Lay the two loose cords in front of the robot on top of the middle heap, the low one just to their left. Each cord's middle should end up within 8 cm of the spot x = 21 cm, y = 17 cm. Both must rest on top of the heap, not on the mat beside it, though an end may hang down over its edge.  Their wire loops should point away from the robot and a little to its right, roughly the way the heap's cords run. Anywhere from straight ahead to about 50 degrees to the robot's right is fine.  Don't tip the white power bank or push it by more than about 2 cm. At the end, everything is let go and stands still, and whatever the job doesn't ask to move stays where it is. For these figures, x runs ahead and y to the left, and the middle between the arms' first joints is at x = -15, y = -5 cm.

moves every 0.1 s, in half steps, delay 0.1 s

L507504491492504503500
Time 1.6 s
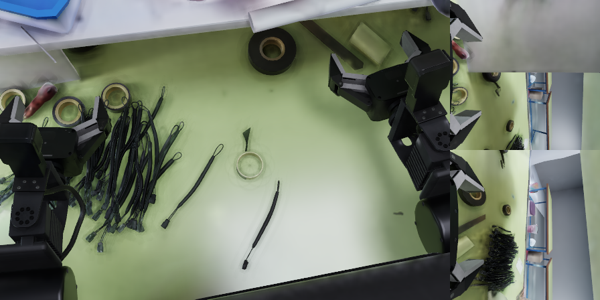C576 R550694337471528591595502530107e584657204 L440694318502529596600500498107e446657182

L517506482485510506500
L526506471479516507500e440484483
L532510462472518510500e429480486
L534508460470520514492
L538506463470520510492
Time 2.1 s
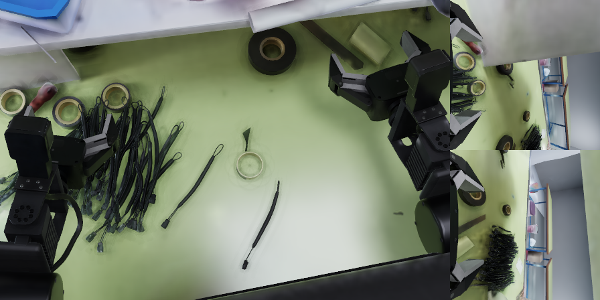C576 R550694337471528591595502530107e584657204 L446697311510547588599505487106e437654180

L539506467473520508488
L536504471474520511492
L538502471472520510490
L540502473472520510493
L542500478474520511490
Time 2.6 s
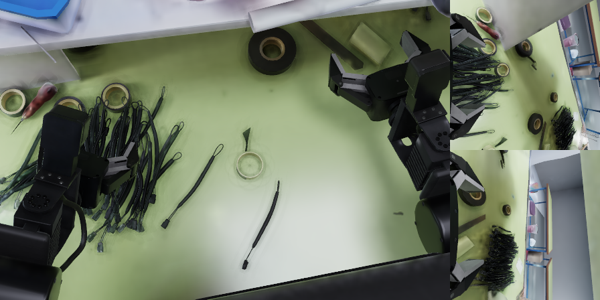C576 R550694337471528591595502530107e584657204 L455701301518571568595506468092e430653185

L541502480472520510493
L541500482472520510490
L541498483475520509492
L543500484475520509489
L542502486474520511492
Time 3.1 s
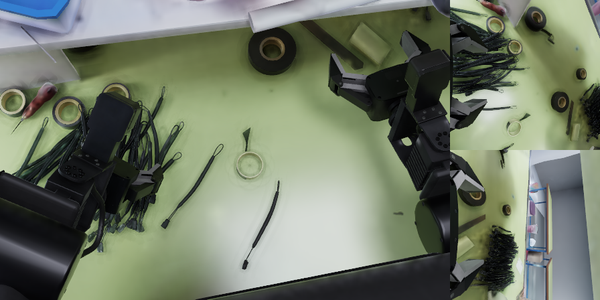C576 R550694337471528591595502530107e584657204 L466704293522588543587502451079e426654201

L551504485481514509485
L543506480484510510488e461466588
L545506478487508508492e484478570
L534502485491506507500e495486548
L523504495
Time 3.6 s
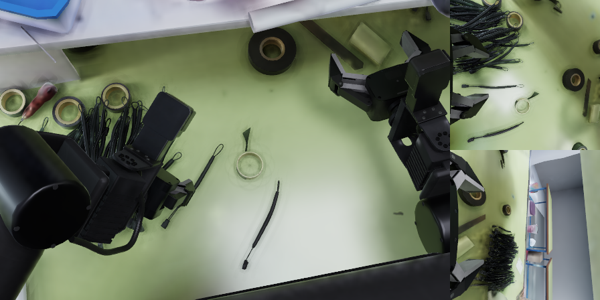C576 R550694337471528591595502530107e584657204 L478706287521594528582499443064e421650217

L523504497
L527504492
L522506489e493494509
L519506491e482488514
L505506497
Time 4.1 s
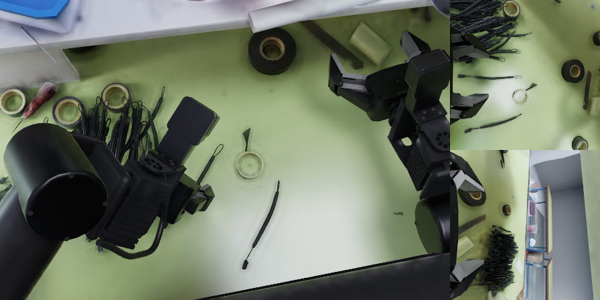C576 R550694337471528591595502530107e584657204 L484707285521594527582499442064e423650220

L508504497
L513504496
L515504494e484486516
L509502495e480484515
L492502503
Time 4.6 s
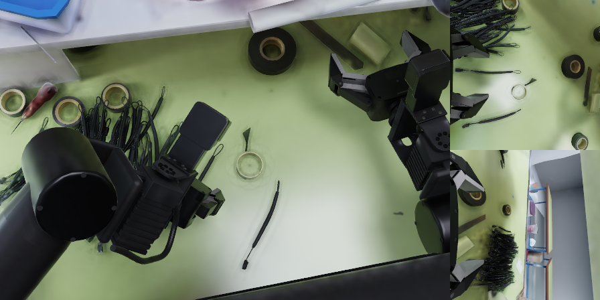C576 R550694337471528591595502530107e584657204 L487708284521594527582499442064e421649222

L495500503
hold
hold
L499526506500500500478
L503550510500500500478
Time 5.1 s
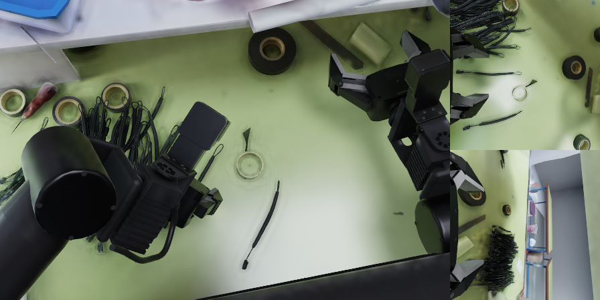C576 R550694337471528591595502530107e584657204 L487709285520594528582499442061e420648223

L503564508500500502468
L505568509500500502478e500494516
L505558507498500500487e500494516
L499544508
L499524506
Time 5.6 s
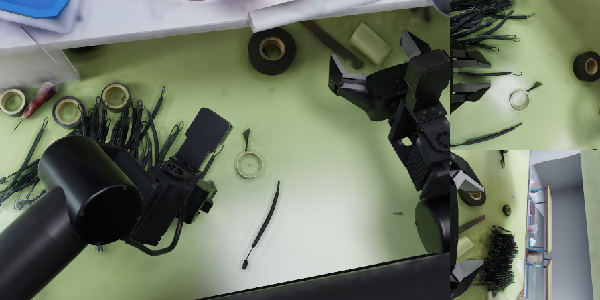C576 R550694337471528591595502530107e584657204 L488723287520594527582499443027e420647225

L504512501
L504504501500500500473
L502500500500500500473
L504500499500500500484
L504500499
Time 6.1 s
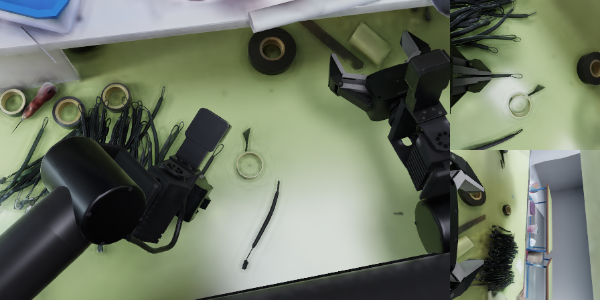C576 R550694337471528591595502530106e584657204 L487726288519594528582500443003e420647226

L504500499
L504500499
L502478498
L502454498
L501442506
L499442506
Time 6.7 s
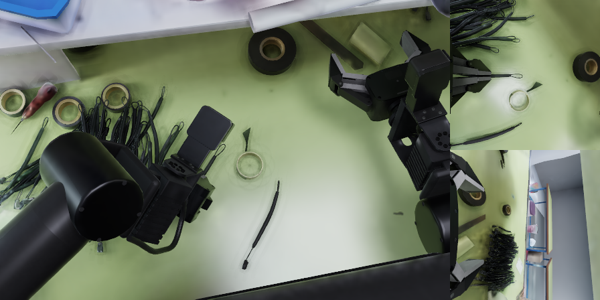C576 R550694337471528591595502530106e584657204 L488720287519594527582500443003e420647226

L499464504
L501488504e491494505
Le491494505
L495500503
L495498503
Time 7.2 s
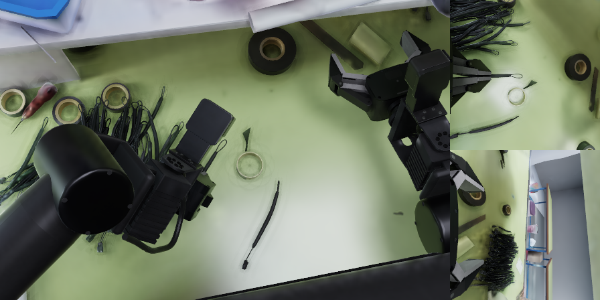C576 R550694337471528591595502530106e584657204 L489715287520594527582499443003e420647227

L495498503
hold
hold
hold
hold
